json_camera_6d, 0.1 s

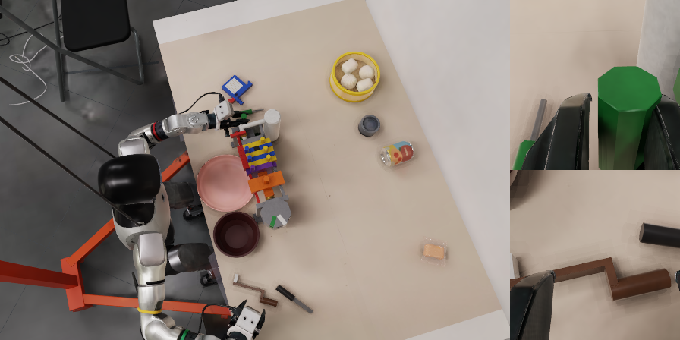R -3 378 1215, 35 -47 81, 89 44 -13, 50. L -28 -170 1443, 93 -14 34, 24 92 -30, 18. Camera 1413, 0 -30 -95
{"right": {"position": [-0.003, 0.378, 1.215], "rotation": [0.297, -0.767, -0.569, 0.887, 0.442, -0.133], "gripper": 0.050}, "left": {"position": [-0.028, -0.170, 1.443], "rotation": [0.270, -0.356, -0.895, 0.241, 0.925, -0.295], "gripper": 0.018}}

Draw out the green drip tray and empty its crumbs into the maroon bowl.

{"right": {"position": [-0.003, 0.378, 1.215], "rotation": [0.296, -0.767, -0.569, 0.888, 0.441, -0.133], "gripper": 0.050}, "left": {"position": [-0.044, -0.215, 1.458], "rotation": [0.267, -0.362, -0.893, 0.293, 0.914, -0.282], "gripper": 0.000}}
